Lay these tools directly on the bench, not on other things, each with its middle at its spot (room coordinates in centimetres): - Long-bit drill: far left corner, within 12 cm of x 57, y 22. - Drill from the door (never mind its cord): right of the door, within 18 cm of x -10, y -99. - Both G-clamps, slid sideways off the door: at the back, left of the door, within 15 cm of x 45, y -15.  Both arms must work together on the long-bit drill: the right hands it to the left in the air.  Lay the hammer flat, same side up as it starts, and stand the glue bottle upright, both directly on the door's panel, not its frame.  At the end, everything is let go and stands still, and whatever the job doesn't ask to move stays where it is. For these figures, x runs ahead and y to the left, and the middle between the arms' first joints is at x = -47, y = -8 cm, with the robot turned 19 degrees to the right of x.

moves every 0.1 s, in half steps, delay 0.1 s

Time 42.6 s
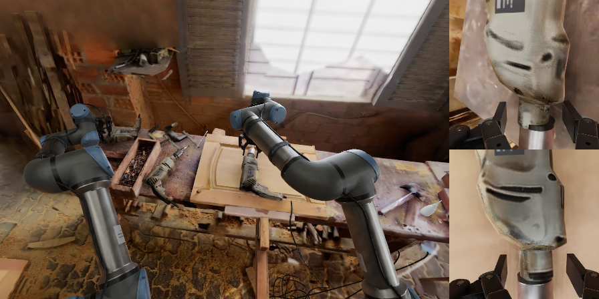C545 R541716458493595471403500524061 L337736508494591541525541412058

R500536500 L527392423
R500526500 L537388409500500500508
R501516497 L540388408500500500508
R499506498497500499460 L537408417500500500510
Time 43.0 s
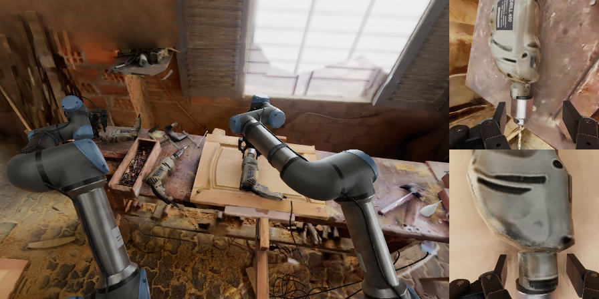C545 R541721458493595471403500524061 L341720496494591541525541412059

R499502498497500499460 L532420428
R500500500500500500460 L520448449
R500500500500500500460 L515462463
R500500500500500500465 L507484483
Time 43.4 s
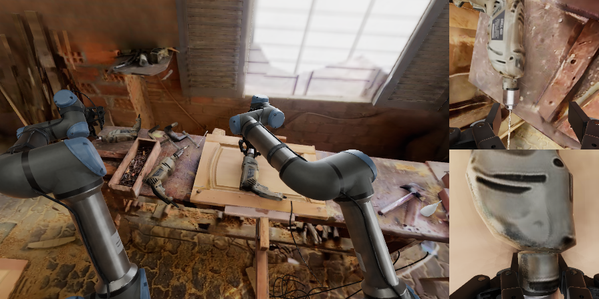C545 R541722458493595470403500524035 L348703483494591541525542412069

R500500500500500500464 L503496490
R500500500500500500464 L501504497
L501504497
L501504497
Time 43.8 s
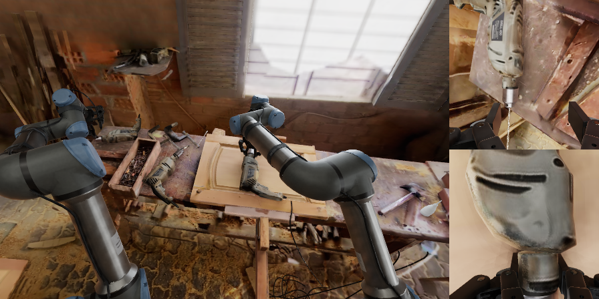C545 R541722458493595470403501524036 L348702482493591541525542412069

L501504497
L499504498
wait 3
R500492500506500500490
R500486500510500499490
R499466498521500495490
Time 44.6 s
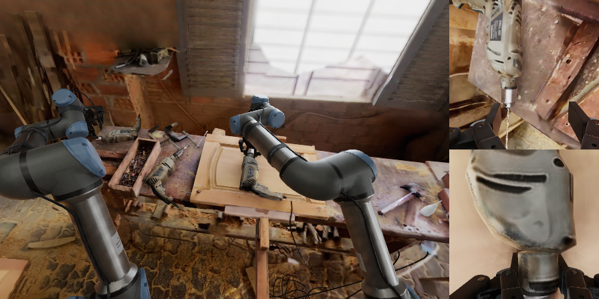C545 R541722458493595470403501524036 L348702481494591541525541412069

R497450497529500492490
R494422489543500490490
R492408484549500489490
R490394470555500488490
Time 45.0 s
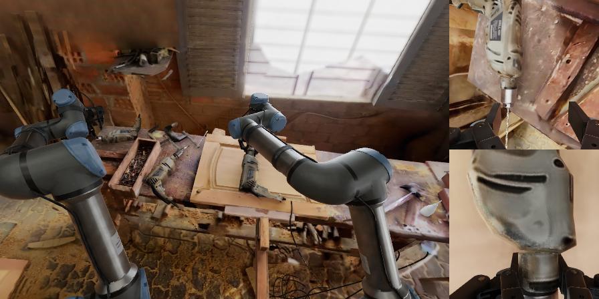C545 R541713457498600490403501524036 L348702481494591541525541412069

R489392462557500487490
R484388448562498485490
R483390438564498484490
R479398427562500485490
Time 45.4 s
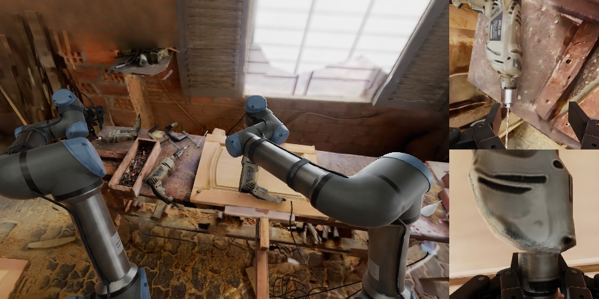C545 R539694449507596527403501524036 L348702481494591541525541412069

R480402422561500486490
R478406417559500486490
R478404417559498486490
R501412430549496489490
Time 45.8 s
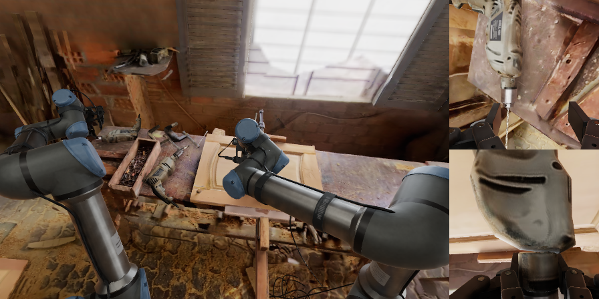C545 R536680437515581556403502524036 L348702481494591541525541412069

R526418447540492493490
R576430474526484495490
R600436489520480497490
R631444506512476498490
